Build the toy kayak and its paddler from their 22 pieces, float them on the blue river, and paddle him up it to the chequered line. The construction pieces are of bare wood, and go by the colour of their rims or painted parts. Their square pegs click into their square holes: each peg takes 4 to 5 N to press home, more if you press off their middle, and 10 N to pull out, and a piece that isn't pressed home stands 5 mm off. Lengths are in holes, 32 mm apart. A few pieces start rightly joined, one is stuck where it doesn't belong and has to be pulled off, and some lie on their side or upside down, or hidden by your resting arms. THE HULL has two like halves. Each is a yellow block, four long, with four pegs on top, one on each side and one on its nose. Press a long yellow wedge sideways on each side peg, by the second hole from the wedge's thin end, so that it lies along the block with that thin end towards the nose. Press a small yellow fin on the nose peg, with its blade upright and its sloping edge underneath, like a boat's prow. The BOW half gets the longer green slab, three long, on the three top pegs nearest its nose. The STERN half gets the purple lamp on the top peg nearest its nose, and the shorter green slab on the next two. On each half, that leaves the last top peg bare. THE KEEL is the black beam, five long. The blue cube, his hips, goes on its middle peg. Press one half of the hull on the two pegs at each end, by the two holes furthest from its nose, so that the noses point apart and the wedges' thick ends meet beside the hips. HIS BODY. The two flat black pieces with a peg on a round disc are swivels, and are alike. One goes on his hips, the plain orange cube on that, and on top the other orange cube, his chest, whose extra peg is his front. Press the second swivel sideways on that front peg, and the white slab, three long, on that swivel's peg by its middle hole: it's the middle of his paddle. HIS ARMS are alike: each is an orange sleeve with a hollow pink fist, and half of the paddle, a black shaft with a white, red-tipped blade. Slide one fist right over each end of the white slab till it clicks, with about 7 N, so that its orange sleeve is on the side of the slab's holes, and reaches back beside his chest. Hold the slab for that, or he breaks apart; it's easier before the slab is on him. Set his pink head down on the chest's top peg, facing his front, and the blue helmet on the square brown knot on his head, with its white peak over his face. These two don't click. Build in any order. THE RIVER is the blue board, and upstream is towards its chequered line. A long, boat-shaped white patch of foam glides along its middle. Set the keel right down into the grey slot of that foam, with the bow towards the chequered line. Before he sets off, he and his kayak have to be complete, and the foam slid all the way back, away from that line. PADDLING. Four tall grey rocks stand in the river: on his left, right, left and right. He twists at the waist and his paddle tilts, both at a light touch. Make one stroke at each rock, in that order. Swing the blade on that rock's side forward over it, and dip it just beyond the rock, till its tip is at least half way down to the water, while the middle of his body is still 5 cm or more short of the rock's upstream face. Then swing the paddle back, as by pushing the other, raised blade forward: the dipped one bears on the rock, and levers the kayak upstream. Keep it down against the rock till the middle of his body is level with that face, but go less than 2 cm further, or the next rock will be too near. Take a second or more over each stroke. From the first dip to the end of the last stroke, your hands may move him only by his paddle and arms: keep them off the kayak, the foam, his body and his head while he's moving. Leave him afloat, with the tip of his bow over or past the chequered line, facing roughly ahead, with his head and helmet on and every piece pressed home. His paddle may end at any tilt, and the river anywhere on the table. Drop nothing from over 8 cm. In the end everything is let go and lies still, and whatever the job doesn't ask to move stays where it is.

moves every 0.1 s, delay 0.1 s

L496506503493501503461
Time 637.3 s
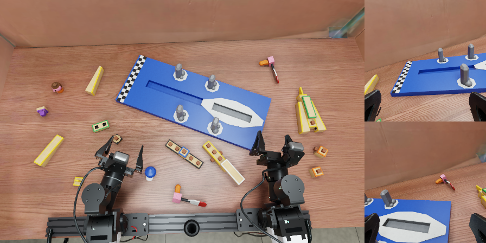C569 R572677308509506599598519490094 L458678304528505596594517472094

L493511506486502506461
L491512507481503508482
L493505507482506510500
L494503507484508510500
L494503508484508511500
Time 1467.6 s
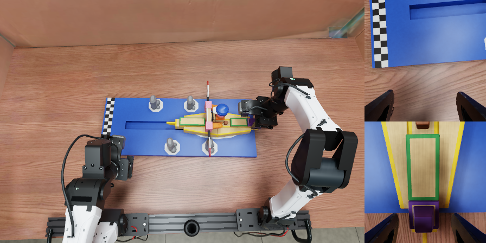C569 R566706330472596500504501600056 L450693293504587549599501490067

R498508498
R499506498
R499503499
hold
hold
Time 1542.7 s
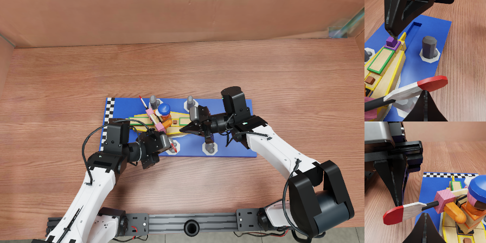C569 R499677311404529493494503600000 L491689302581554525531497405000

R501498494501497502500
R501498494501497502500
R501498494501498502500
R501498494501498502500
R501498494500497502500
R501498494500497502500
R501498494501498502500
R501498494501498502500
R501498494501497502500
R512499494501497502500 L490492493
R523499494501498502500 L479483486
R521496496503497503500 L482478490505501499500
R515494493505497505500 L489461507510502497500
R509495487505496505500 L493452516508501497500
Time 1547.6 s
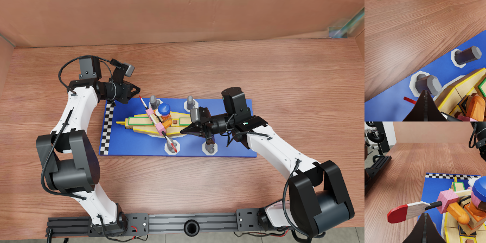C569 R500677310404528491491502600000 L462694356565566538574458447000

L502492498
L501487500503501501500
L501486500504501501500
L501486501504501501500
L501486500504501501500
L501486501504501501500
L501486501504501501500
L501486500504501501500
L501486501504501501500
L501486500504501501500
L501486500504501501500
L501486500504501501500
L501486500504501501500
L501486501504501501500
L501488500503501500500
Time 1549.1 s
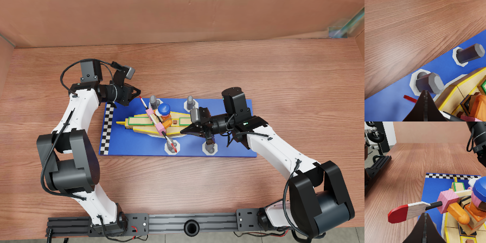C569 R500677310404528491491502600000 L462694355564566539574458448000

L501492500
L501494500
L501494501
L501494501
L501494501
L501494501
L501494501
L501494501
L501494501
L501494501
L501494502
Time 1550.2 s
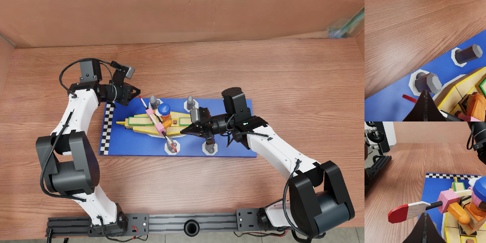C569 R500677310404528491491502600000 L462693355564566539574459447000

L501494502
L504507503
L507519505
L507520502
L506530494496500500500
L503535493496499499500
L502538492495499499500
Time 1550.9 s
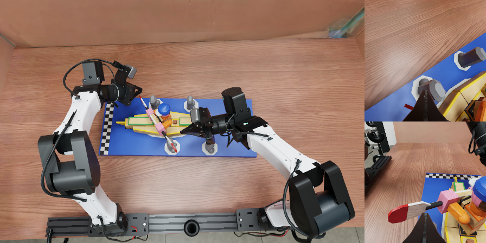C569 R500677310404528491491502600000 L464697357564563543574463444000

L502532492493499499500
L502531493493499499500
L502530494494499499500
L503531493494499499500
L503531492493499499500
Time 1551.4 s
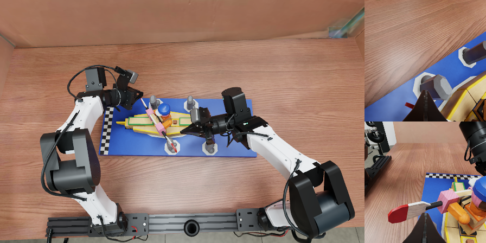C569 R500677310404528491491502600000 L464701356564563543574463444000

L503529492493499499500
L503529492493499499500
L503529492494499499500
L503527493494499500500
L502525493493499500500
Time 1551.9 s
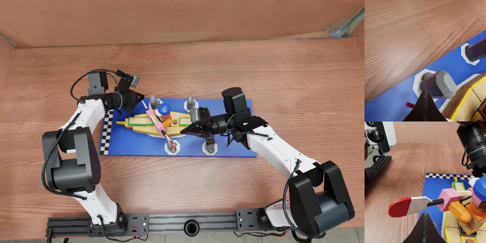C569 R500677310404528491491502600000 L464704355564563543574463444000

L502522495493499500500
L501521495494499499500
L501521495494499499500
L501520495494499499500
L501520495494499499500
L501520495494499499500
L501520495494499499500
L501520495494499499500
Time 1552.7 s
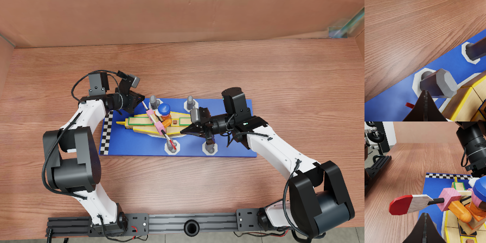C569 R500677310404528491491502600000 L465706355564564542574463444000

L501517495494499500500
L501509497497500500500
L501504499
L501504499
L501504499
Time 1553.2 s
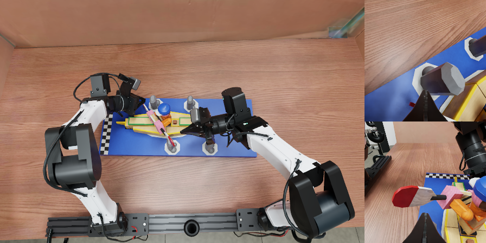C569 R500677310404528491491502600000 L465709354565565540574460446000

L501504499
L501504499
L501504499
L500504499
L500504499
L500503499
L500503499
L500503499
L500503499
L500503499
L500503499
L500503499
L500503499
L500502499
L500502499
L500502499
L499502499
R495502497 L495488503
R490505493 L490475508501499500500
R489506492 L488471511503499501500
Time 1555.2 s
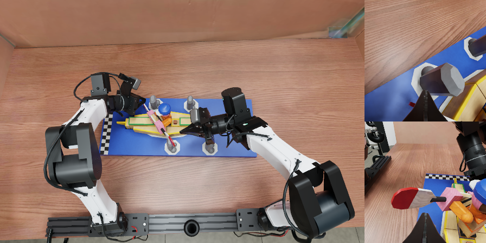C569 R498677309404526491490499599000 L465708353565566537574457448000

R494506496497502499500 L483461510506500501500
R499504501497503499500 L478449508508500501500
R500502502498502499500 L475445508511500501500
R500502502 L468446512513500500500
R500501502 L466448515514500499500
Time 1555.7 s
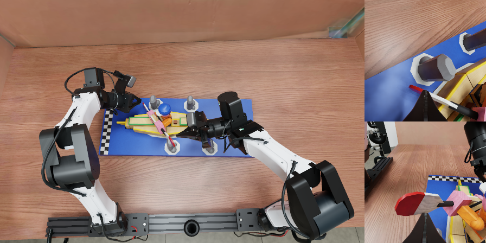C569 R497678307404526490490501600000 L458702351564570532575454452000

R500501502 L470454516515500499500
R500501502 L474461514514501498500
R500501502 L479467510511501498500
R500501502 L479469511511501498500
R500501502 L480474510510501498500
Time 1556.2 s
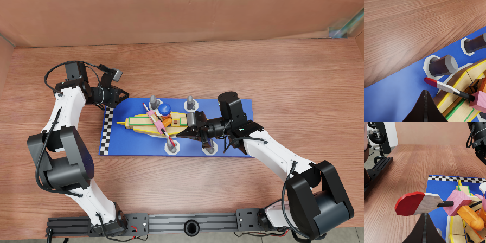C569 R497678308404526490491501600000 L450695353564568536575456451000

L483476509509501498500
L486477509509501498500
L490477509509501498500
L492478508509501498500
L496478506509501499500
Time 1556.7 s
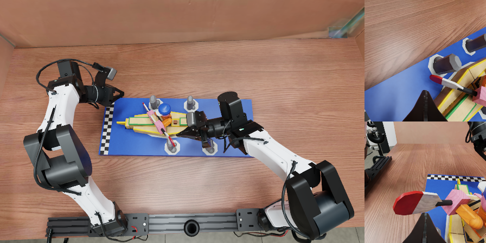C569 R497678308404527491491501600000 L447695354564568536574456450000

L498477504509501499500
L500477502509501500500
L501476501509501500500
L501476501509501500500
L499475502509501500500
L499473503510501500500
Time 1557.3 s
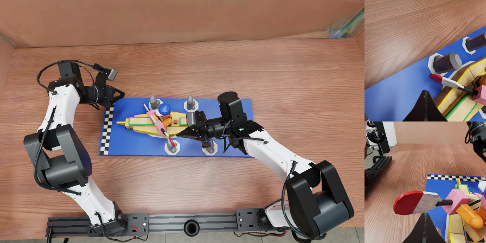C569 R497678308404527491491502600000 L447695353565568535574455450000

L499473503510501500500
L499473503510501500500
L499473503510501500500
L499473503510501500500
L499476502508501500500
L500483501506501499500
L500492501
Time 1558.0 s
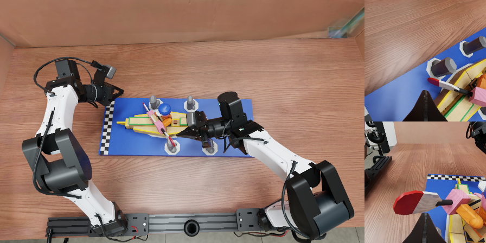C569 R497678308404527491491502600000 L448690354564566539574460446000

L500496501
L499497500
L499497500
L499497501
L499497501
L499497501
L499497501
L499497501
L499498500
L498498500
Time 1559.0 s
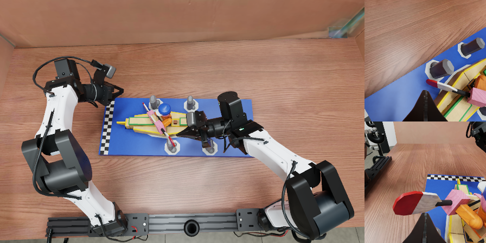C569 R497678308404527491491501600000 L448689354565565540573460445000

L499498500
L498498500
L498499500
L498499500
L498499500
R494502495 L498499500
R488503491 L498499500
R483505489499504499500 L498499500
R483510489496508498500 L498499500
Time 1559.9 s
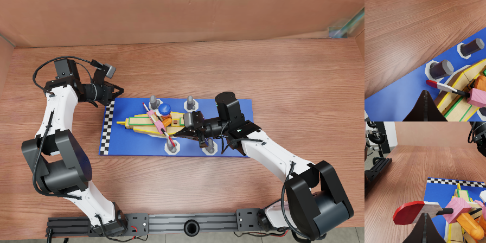C569 R491676306404525491490497599000 L448689354565564540573460445000

R484512491494512497500 L498499500
R484510495494515497500
R484508498495515497500
R484508500495515497500
R484508501496514497500
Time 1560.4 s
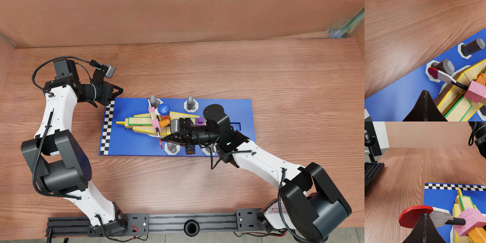C569 R482677304403526502502499600000 L448689354565564540573460445000

R484509502496514498500
R484510504497514498500
R484513506497514497500
R483514508497514497500
R482510510498514498500
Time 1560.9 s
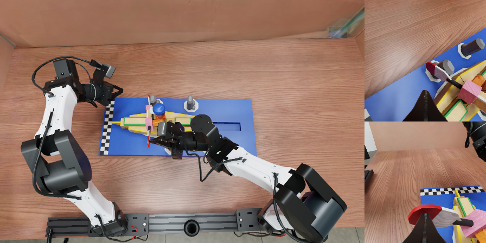C569 R474679303405527513514501599000 L448689354565564540573460445000

R481504512499513499500
R480500514500513500500
R480499515501513500500
R480500514501513500500
R480500515501514500500
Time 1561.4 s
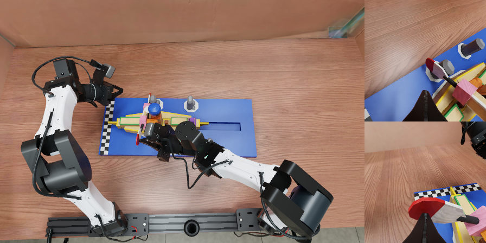C569 R465680305407529522524502597000 L448689354565564540573460445000

R480500515501514501500
R481500515501514501500
R481500516500513501500
R481500516500513500500
R481500516501513500500
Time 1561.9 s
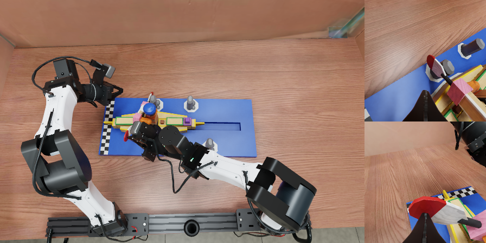C569 R456680308410528534535501594000 L448689354565564540573460445000

R489501512501510500500
R491502512500510500500
R492502513500510500500
R490502512500509500500
R494502509500507499500
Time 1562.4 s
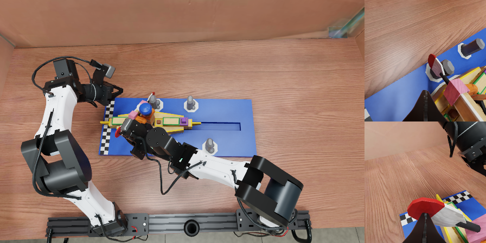C569 R450679311413528542544501590000 L448689354565564540573460445000

R496503508500507499500
R495502508501506500500
R493503508501506500500
R493503508500506500500
R493503508500507500500
